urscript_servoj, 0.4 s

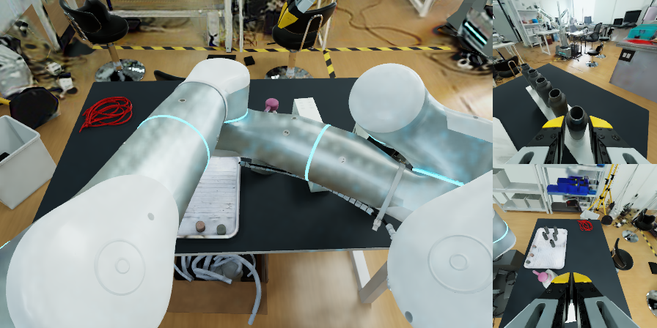R joints -137 65 3 98 -11 31 11, 825 -58 401, -1 57 -82, 100 2 1, 0. L joints 138 -20 -46 112 -32 171 17, 638 -345 172, 47 -52 -71, -76 -65 -2, 35. Camera 125 32 757, 63 -1 -78, -1 -100 1
servoj([-2.3888, 1.1385, 0.0551, 1.7020, -0.1947, 0.5413, 0.1953]) # right
rq_move(255) # right
servoj([2.4125, -0.3415, -0.8045, 1.9478, -0.5609, 2.9855, 0.2899]) # left
rq_move(192) # left

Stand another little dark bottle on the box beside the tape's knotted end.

servoj([2.4299, -0.3136, -0.8066, 2.0047, -0.5645, 3.0038, 0.2523]) # left
rq_move(170) # left
